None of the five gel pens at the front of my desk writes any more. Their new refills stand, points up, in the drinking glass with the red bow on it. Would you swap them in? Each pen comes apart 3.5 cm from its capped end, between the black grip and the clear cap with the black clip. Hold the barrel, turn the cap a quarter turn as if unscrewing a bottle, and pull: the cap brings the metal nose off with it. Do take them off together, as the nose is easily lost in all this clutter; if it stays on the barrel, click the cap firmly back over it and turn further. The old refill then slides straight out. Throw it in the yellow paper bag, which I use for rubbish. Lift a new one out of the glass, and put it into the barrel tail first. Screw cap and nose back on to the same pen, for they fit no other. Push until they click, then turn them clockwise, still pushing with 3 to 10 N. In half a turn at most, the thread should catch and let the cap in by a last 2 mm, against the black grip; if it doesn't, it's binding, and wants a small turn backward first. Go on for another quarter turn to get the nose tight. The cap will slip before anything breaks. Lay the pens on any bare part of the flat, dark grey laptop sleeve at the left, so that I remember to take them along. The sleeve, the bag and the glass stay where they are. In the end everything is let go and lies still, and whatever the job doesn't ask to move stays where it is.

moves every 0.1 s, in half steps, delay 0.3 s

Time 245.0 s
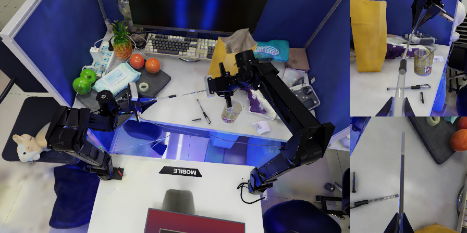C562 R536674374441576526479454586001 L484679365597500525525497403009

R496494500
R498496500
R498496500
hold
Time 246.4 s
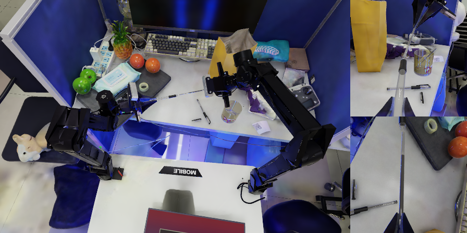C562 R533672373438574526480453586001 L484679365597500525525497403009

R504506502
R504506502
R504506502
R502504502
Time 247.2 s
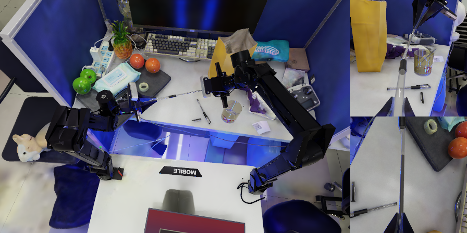C562 R532672372439575527480453586001 L484679365597500525525497403009

R492506499
R490504497
R490500499
R492496497
R493494493
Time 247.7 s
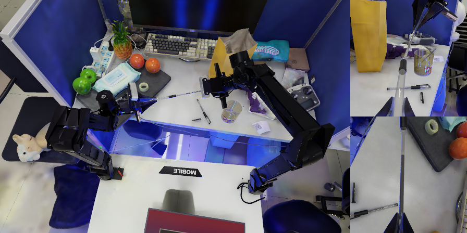C562 R531673372440575527480453586001 L483679365597500525525497403009

R495492490 L502498498
R495492490 L502498498
R494496495
R494498499
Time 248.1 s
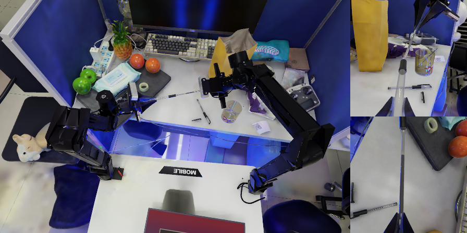C562 R531673372440575528480453586001 L483679365597500526526497403009

R496498498
hold
hold
hold
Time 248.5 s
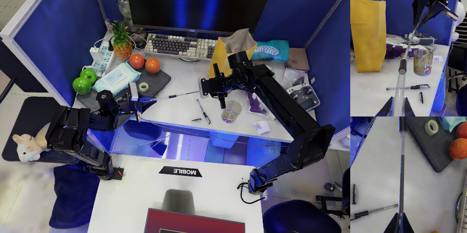C562 R530672371440575527480453586001 L484679365597500525525498403009

hold
R496502502500496506499
R496506502499494508499
R495512506497488516499
R495518508496484520499
R493520511496482524499
R491522511496480524499
R487522511496480524499
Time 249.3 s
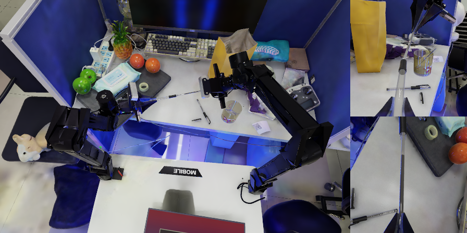C562 R529674373433571522480453586001 L484679365597499525525498403009

R485522509496482524499
R481516508498484522499
R476514504498486518499
R463506495499492510499
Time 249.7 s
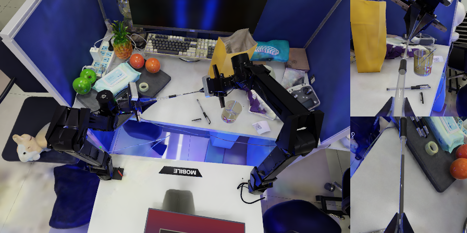C562 R528678375422561513478453586001 L484679365597500525525498403009

R453500488
R438498483
R434496483
R443496487
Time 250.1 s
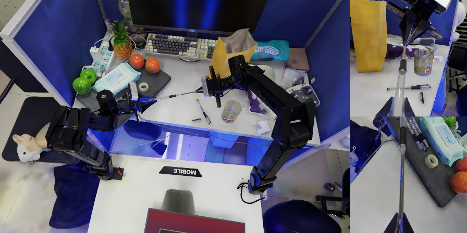C562 R521681375416554507476452585001 L484679365597500525525497403009

R453498490
R471498494
R484500497
R494500500
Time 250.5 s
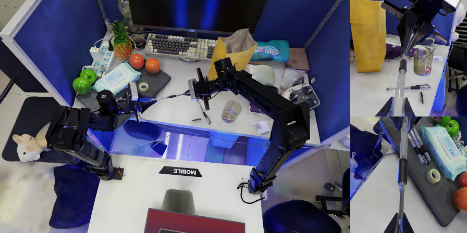C562 R510680372416554506476452585001 L484679365597500525525497403009

R498500500
R502500500500502500514
R502500502502502500514
R502500502502500500511
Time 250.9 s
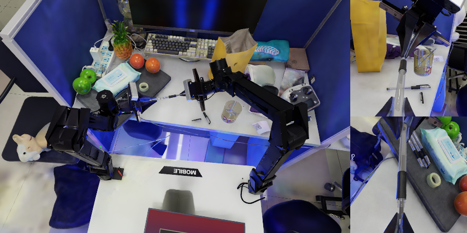C562 R507680371416554507476453585001 L484679365597500525525497403009

hold
hold
hold
hold
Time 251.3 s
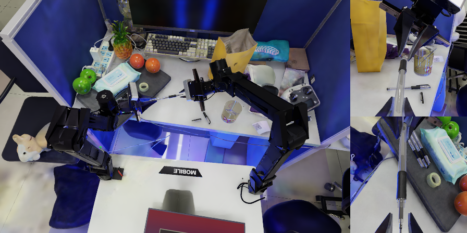C562 R507680371416554507477453585014 L484679365597500525525497403009

R527502506
R551502512
R571508504493502491509
R571512488486502481509
R553512484488502481505
R548520478486504473500
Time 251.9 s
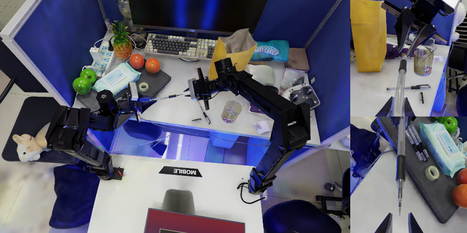C562 R514681373417555508477453585016 L484679365597500525525497403009

R550524474483508465500
R552534472479508462500 L500500500459500489492
R550544474477510460500 L500500500416500479492
R540562479477510460500 L500500500389500471492
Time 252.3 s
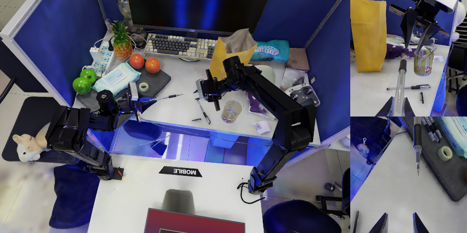C562 R524683371426567506474463589023 L484679365597500525525497403009

R533574481476510458500 L500500500383500470492
R517552487484506473500 L500498500424500480492
R509544493486506479500 L500500500439500485492
R504544496487506483500 L500500500443500485492
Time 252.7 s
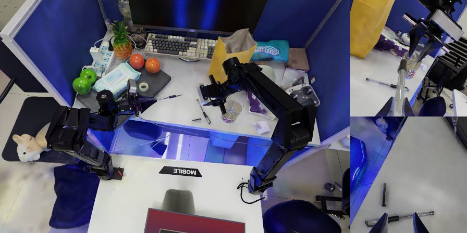C562 R533693367447585500471483594023 L484679365597499525520442421009

R503552494486506481500 L500500500443500485492
R503544494489506483500 L500498500453500488492
R504532496491504487500 L500500500465500491492
R504528498493504489500 L500500500463500491492
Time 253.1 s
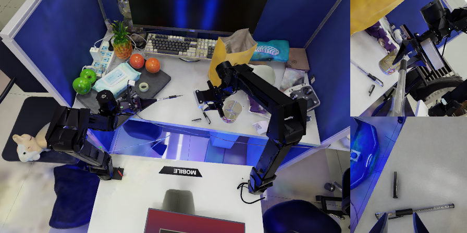C562 R534699366457590496472491596023 L484679364597499525514418444009

R502522498493504491500 L500500502461500491492
R502522498493502493500 L500500502461500489492
R502522496493502493500 L500498502463500489492
R502522496493502493500 L500496502465500491492
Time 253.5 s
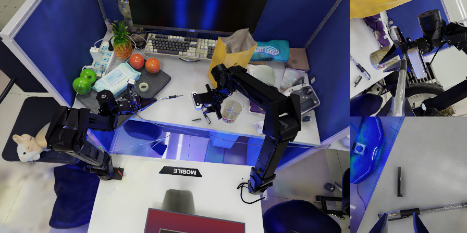C562 R535704365464593493474497597023 L484678364597500525509406466009

R500520496493502493500 L500498500463500491492
R502516498496502494500 L500498500473500494492
R502510496 L500498502445500487492
R502506496 L500498502412500477492
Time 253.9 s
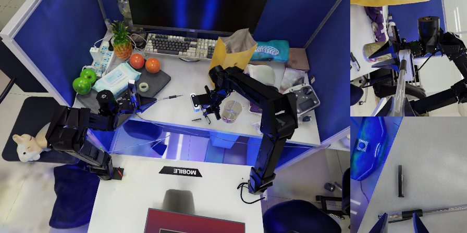C562 R535708365468594491475501597023 L484678364597500525502400491009

R502506496 L500500502389500471492
R502506496 L500500502383498470492
R502506496 L500498502424498480492
R502506496 L498498502465500491492
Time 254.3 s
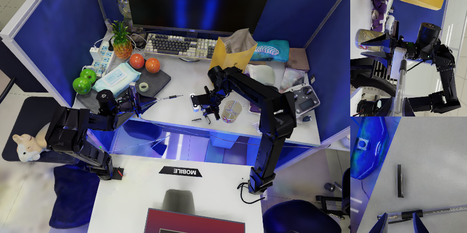C562 R535708366468594491475501597023 L484678364597500525491407536009

R500504496 L498500502490500497492
R500502496
hold
hold
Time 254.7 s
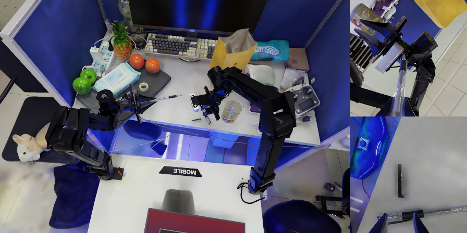C562 R535709365469594490475502597023 L484677365597500526483425564009

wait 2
R490520497
R479538494
R469558495
R468564497
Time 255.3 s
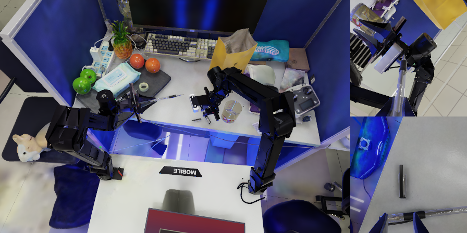C562 R535710365469595489476503597023 L484677365597500526483425564009

R476552502
R482534505
R491514507
R494504504
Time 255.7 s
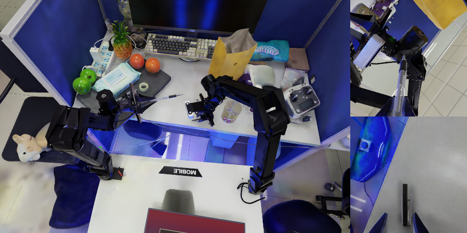C562 R530720362470595488475504597023 L484677365597500526483425564009

R496500504502502500477
R496500504502502500477
R498500502502500500489
R498500502500500500490
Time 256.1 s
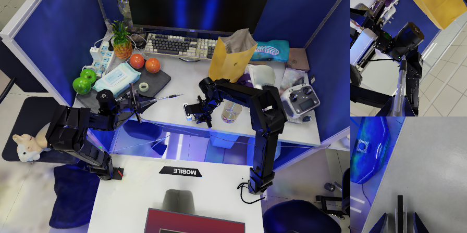C562 R529723363470595489476503597017 L484677365597500526483425564009

R500500502500500500490
R500500502500500500490
R504480504502500502490
R510460505
R510428505514500505490
R508408505527500508490
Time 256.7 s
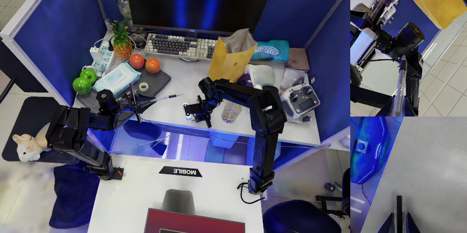C562 R529723363470595489476503597010 L484677365597500526483425564009

R502410502535498509490
R494422502537498509490
R490426505539498511490
R489422509541500511490
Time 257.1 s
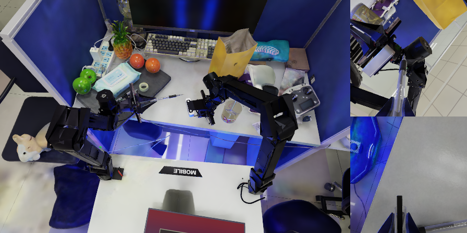C562 R531708364466594502477489597010 L484677365597500526483425564009

R486414519541502511490
R480408528539502511490
R470412549527502508490
R459416566517500507490
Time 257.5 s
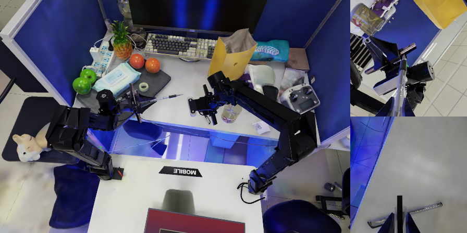C562 R529697364461590521476468592010 L484677365597500526483425564009

R466450545506500503490
R479484514
R486496499
R484492503
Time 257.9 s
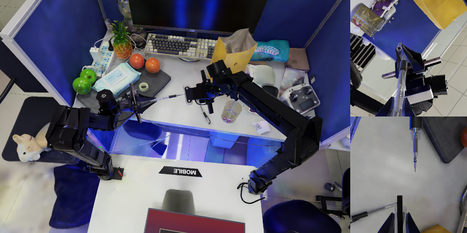C562 R522681374456583536478452585010 L484677365597500526483425564009

R484488505
R482490505
R488492505
R494494504
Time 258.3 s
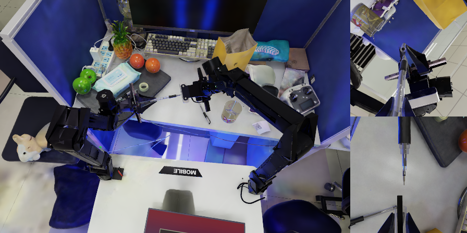C562 R519681374457583534477453586010 L484677365597500526483425564009

R498494504
R498492504
R500492504
R498494504
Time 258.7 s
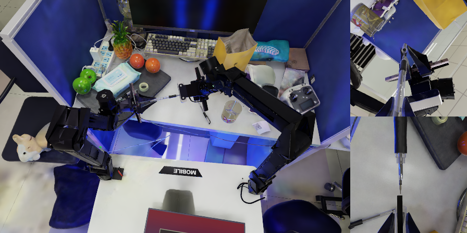C562 R518681374457584534478453586010 L484677365597500526483425564009

R500496502
R500496502
R500496502
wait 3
R498500498
R498502496
R494502495
R492504495
R487502493
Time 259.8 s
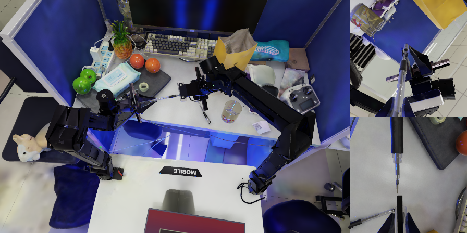C562 R518680375457583535478453585010 L484677365597500526483425564009

R485504493
R481504494
R482504496
R488502499
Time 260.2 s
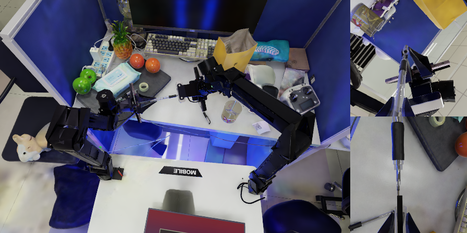C562 R516680374457583535478452585010 L484677365597500526483425564009

R488502499
R486502497
R488504497
R492504497
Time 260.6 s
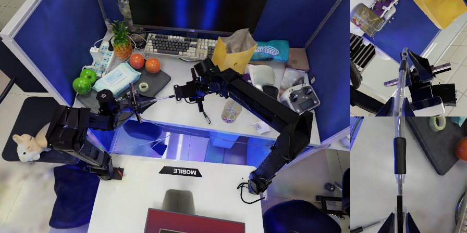C562 R513680373457583535478452585010 L484677365597500526483425564009

R492504499
R492504499
R494502499
R498502500
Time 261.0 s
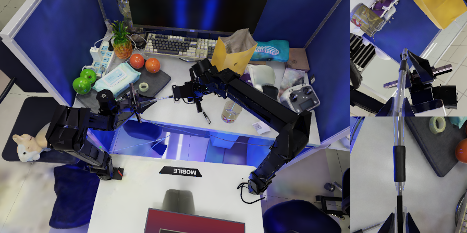C562 R512680372457583535478452585010 L484677365597500526483425564009

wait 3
R492502499
R486500497
R479500494
R479498494
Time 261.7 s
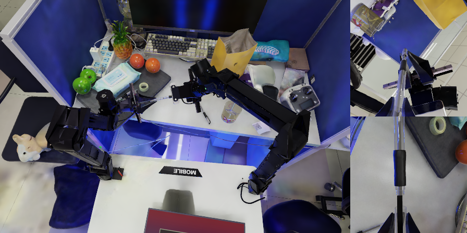C562 R511680372457583535478453585010 L484677365597500526483425564009

R471494488500496504490
R464492483499490510490
R450486476495484516490
R435482469494480523490
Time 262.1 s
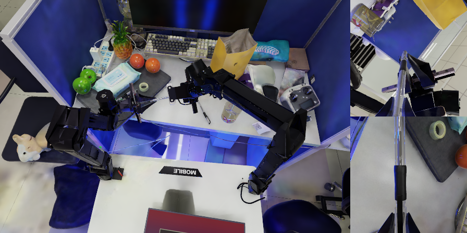C562 R508680372458583536478452585010 L483677365596500526483425564009

R437482467494480523490
R437478463494478525490
R426476460494474527490
R426476458494474527490 L504500498
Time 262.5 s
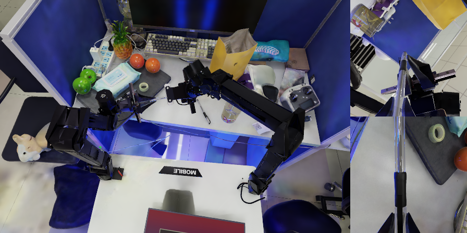C562 R506680371457583536478452585010 L483677365596500526483425564009

R428476458492474527490 L506500498
R430476458492474527490 L506500498
R428476458492474527490 L506500498
R430476458492474527490 L506500498
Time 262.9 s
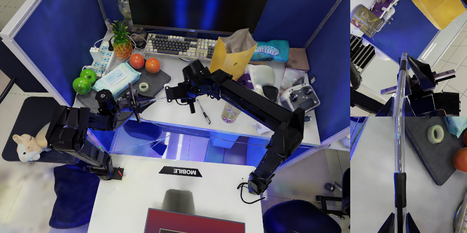C562 R506680372457583536478452585010 L483677365596500527483425564008

R437478461494476525490 L506500498
R443480465494478523490 L506500498
R449482466494480521490 L506500498
R453482468494482519490 L506500498
R457484471495484516490 L506500498
R464486473495486514490 L506500498
R466488475495486512490 L506500498
R466488475495486514490 L506500498
R466488475495486514490 L506500498
R464486475495486514490 L506500498
R464486475495486514490 L506500498
R464488475495486514490 L506500498
R464488475495486514490 L506500498
R464486475495486514490 L506500498
R464486475495486514490 L506500498
R462486473495486514490 L506500498547500512492
R459486471493486515490 L506500498592500524492
R460484473493486515490 L504500498623502532492
R460484473493486515490 L504500498631502535492
R458486473493484517490 L504500498633500535492
R460484473495484516490 L504502498633500535492
R460486473495484516490 L504502498633500535492
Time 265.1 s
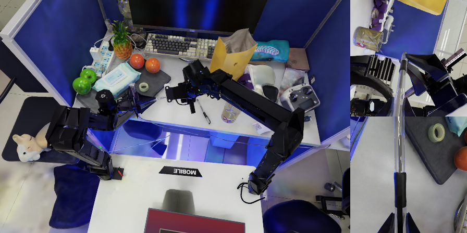C562 R506680371457583536478452585010 L483678365596500527495402517008

R462486475495486514490 L504502498634500537492
R462486475495486514490 L504502498634500537492
R462486475495486514490 L504504498633500535492
R462486475495486516490 L504504498586500523492
